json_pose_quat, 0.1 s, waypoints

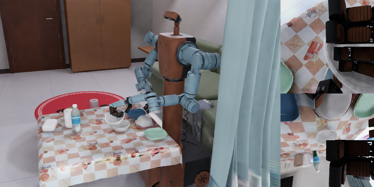R 266 69 136, 70 -14 -70, -47 -83 -30, 123, tips -76 -49 122, -114 -187 106, -90 -200 101, -14 -81 61, 5 -92 53. L 459 163 134, -18 23 -96, 93 -29 -25, 3, tips -72 85 97, -67 101 100, -39 93 83, -12 82 61, 8 92 54. Camera 905 1736 894, -32 -88 -34, -94 34 0
{"right": {"position": [0.266, 0.069, 0.136], "rotation": [0.044, -0.876, 0.287, -0.386], "gripper": 0.123, "thumb": [-0.076, -0.049, 0.122], "index": [-0.114, -0.187, 0.106], "middle": [-0.090, -0.200, 0.101], "ring": [-0.014, -0.081, 0.061], "little": [0.005, -0.092, 0.053]}, "left": {"position": [0.459, 0.163, 0.134], "rotation": [0.150, -0.803, -0.577, 0.005], "gripper": 0.003, "thumb": [-0.072, 0.085, 0.097], "index": [-0.067, 0.101, 0.100], "middle": [-0.039, 0.093, 0.083], "ring": [-0.012, 0.082, 0.061], "little": [0.008, 0.092, 0.054]}}

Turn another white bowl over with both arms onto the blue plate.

{"right": {"position": [0.270, 0.051, 0.151], "rotation": [0.043, -0.794, 0.214, -0.567], "gripper": 0.130, "thumb": [-0.077, -0.048, 0.122], "index": [-0.116, -0.190, 0.104], "middle": [-0.092, -0.203, 0.099], "ring": [-0.014, -0.082, 0.062]}, "left": {"position": [0.417, 0.136, 0.174], "rotation": [0.108, -0.854, -0.499, 0.099], "gripper": 0.000, "thumb": [-0.072, 0.085, 0.098], "index": [-0.067, 0.103, 0.101], "middle": [-0.039, 0.093, 0.084], "little": [0.008, 0.092, 0.053]}}
